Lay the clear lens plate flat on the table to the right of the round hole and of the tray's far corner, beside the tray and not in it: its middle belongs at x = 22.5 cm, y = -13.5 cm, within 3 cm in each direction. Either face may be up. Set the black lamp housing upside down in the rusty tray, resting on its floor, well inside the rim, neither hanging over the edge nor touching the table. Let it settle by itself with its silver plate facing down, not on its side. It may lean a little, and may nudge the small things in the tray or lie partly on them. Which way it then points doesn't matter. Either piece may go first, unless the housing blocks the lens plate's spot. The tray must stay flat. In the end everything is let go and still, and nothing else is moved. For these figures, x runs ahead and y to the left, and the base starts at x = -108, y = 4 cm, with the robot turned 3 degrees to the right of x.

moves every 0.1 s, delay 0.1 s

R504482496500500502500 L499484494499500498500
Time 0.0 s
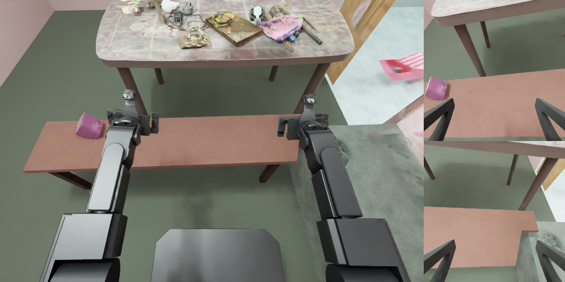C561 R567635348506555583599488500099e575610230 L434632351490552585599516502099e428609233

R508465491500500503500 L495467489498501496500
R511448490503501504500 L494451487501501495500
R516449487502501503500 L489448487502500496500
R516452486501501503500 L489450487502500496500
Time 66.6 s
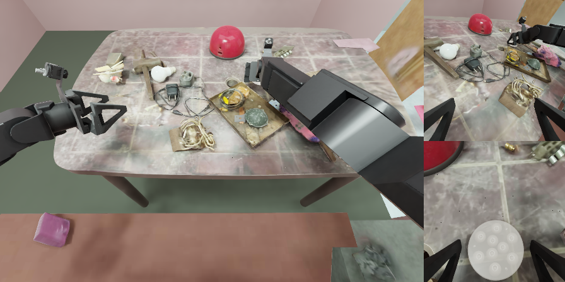C560 R544629398507576564600499490084e568566301 L437591331567537565575470441097e369547236

R500502498
R500493496
R500483494
R497464489
R504452484
R502446481503497499500
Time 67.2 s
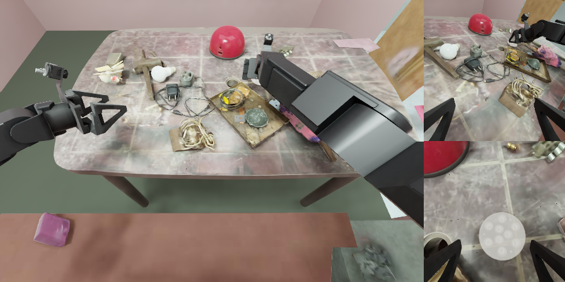C560 R543619393507578562599501487084e574567299 L437591331567537565575470441097e369547236

R494447478503496500500
R492465487504496500500
R495485496503497499500
R501501498
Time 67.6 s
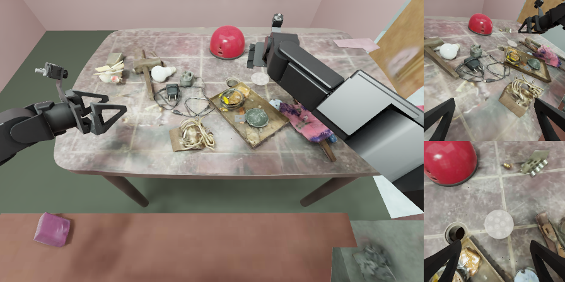C560 R541605388504577564600502491084e582566296 L437591331567537565575470441097e369547236

R503502499
R504501499
R504501499
R503501499
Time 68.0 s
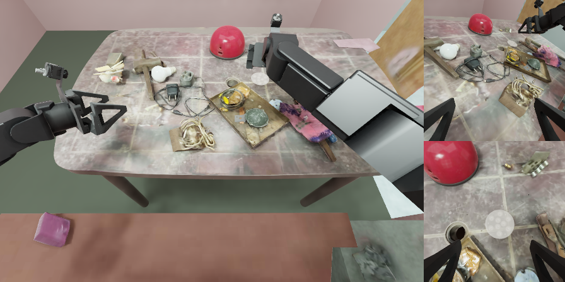C560 R541605388505577564600501491084e582566296 L437591331567537565575470441097e369547236

R504501499
R503501499
R504501499
R504501499
R504501500
R504502500
R504501499e500503497
R504501499
R502502499
R502500500
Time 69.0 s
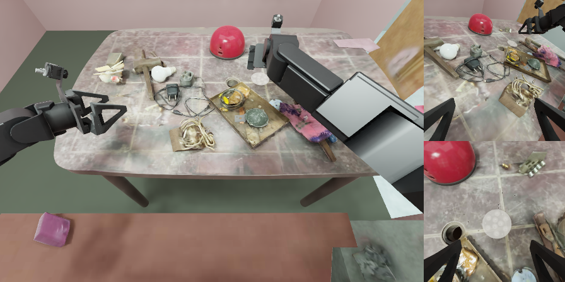C560 R542606387507577564600500490084e582567296 L437591331567537565575470441097e369547236

R503499501
R504499501
R504499501
R504499501
R503499501
R503499500
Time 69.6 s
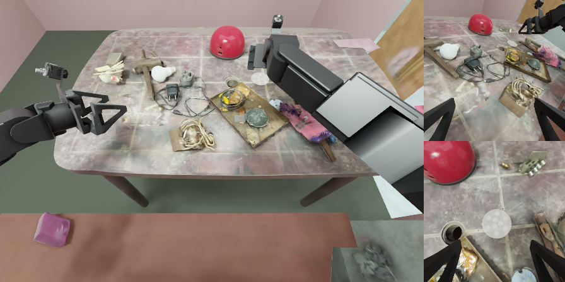C560 R542606387506577564600500490084e582567296 L437591331567537565575470441097e369547236

done
